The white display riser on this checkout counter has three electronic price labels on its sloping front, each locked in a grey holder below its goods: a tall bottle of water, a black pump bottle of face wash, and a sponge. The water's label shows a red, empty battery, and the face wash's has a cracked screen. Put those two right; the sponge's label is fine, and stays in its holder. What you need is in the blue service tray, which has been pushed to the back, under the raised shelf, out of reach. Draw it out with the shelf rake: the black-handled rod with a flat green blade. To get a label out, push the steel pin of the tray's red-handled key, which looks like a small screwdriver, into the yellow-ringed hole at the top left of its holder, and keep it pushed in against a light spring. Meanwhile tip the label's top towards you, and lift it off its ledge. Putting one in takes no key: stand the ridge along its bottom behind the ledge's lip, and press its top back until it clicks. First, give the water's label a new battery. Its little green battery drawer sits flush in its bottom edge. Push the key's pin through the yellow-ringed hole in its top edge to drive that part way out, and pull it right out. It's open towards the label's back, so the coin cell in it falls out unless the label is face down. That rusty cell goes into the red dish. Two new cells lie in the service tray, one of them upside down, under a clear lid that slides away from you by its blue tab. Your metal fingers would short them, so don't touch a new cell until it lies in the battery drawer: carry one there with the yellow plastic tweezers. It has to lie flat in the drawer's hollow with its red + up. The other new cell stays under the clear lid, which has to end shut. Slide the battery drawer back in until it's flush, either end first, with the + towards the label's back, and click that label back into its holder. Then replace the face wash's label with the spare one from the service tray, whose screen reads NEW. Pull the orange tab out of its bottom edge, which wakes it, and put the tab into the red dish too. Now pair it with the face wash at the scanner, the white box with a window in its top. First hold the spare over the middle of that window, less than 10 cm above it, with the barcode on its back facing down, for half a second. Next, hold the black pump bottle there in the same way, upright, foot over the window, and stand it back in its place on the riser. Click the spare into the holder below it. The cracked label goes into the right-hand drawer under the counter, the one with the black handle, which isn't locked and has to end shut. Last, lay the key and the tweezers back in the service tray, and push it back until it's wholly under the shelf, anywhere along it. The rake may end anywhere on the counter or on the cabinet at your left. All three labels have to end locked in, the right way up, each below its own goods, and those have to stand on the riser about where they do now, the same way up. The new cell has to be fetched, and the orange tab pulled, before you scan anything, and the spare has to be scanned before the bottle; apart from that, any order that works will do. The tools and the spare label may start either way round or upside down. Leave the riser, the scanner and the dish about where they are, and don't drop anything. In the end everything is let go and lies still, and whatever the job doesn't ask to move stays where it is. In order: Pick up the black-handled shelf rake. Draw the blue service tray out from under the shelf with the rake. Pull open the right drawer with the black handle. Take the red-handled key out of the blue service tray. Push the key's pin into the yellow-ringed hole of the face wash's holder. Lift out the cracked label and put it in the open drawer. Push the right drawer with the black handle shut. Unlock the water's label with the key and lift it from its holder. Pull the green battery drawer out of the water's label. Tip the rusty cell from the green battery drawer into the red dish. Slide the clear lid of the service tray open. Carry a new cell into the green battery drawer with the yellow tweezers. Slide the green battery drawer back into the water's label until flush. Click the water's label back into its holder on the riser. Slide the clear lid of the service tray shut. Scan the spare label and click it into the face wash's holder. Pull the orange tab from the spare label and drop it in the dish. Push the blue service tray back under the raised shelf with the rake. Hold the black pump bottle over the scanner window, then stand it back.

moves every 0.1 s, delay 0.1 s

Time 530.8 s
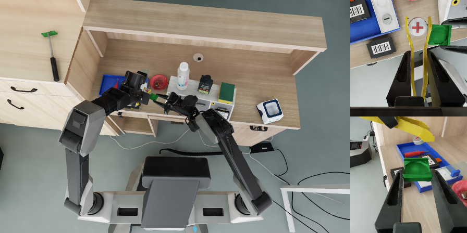C571 R482718352408502540540499592031 L472708350518586548593500464017

R490502503 L504507496
R491503503 L503506497
R492504503 L503506497
R493504503 L503506497500501501500
R492503502 L503506497
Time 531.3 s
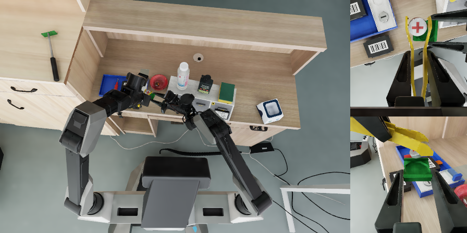C571 R479718354408502540540499592031 L473709348519586548593500463017

R495503501 L503505498
R498503500 L501503499
R500503500 L500503499
R500503500 L500503499
R500503500 L500503499
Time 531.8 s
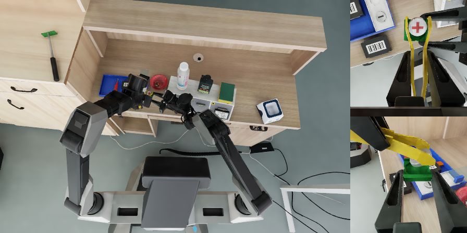C571 R477719354408502539539499592031 L474710348520586548593500462017

R500502500 L500502500
hold
hold
hold
hold
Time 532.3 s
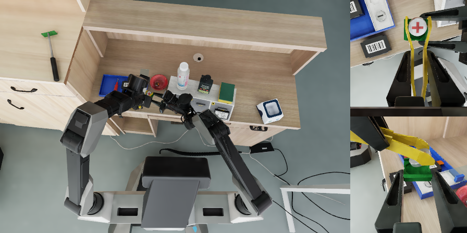C571 R477719354408503540540500592031 L474711348520586547593500462017

hold
L499502500
L498504500
L498506500
L499507500
L499505500
L499502500
